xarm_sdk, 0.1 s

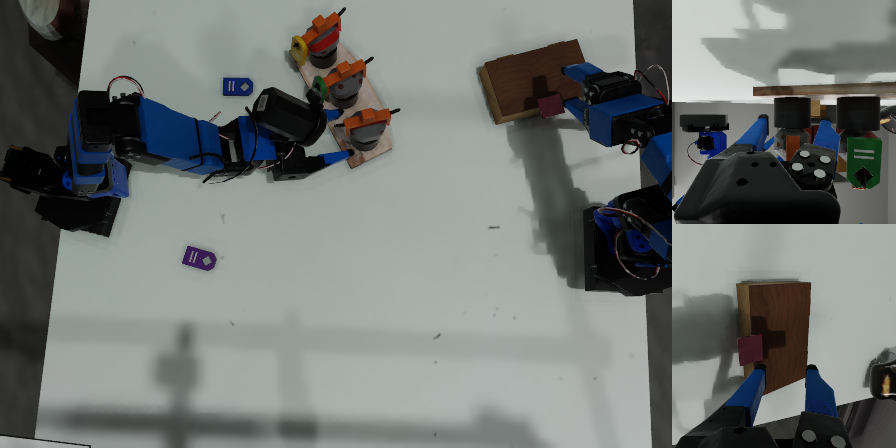R 174 -246 100, 53 22 -82, 76 31 57, 32. L 98 23 40, 27 -87 -41, 96 30 -1, 46. Camera -118 1 722, 16 2 -99, 12 -99 0
right.set_servo_cartesian([174.3, -245.8, 100.1, 145.2, 0.0, 112.2])
right.set_gripper_position(240)
left.set_servo_cartesian([97.7, 22.5, 39.5, -178.9, 65.8, 108.2])
left.set_gripper_position(341)

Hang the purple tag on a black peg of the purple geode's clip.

right.set_servo_cartesian([174.4, -245.7, 100.0, 145.2, 0.0, 112.2])
right.set_gripper_position(248)
left.set_servo_cartesian([89.5, 49.0, 49.0, -178.9, 64.6, 108.1])
